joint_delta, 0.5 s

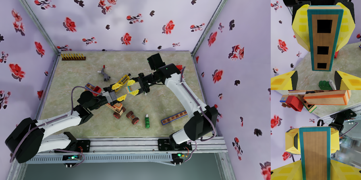R joints 25 88 85 -62 -58 90, 235 -39 277, -16 86 -48, -83 -38 -41, 31. L joints -42 72 27 49 23 23, 241 2 249, 42 -90 7, -81 -41 -42, 47. Camera -121 -44 912, 48 -3 -88, -2 -100 2

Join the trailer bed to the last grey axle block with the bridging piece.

R500504503496494500469 L519469473478540504501
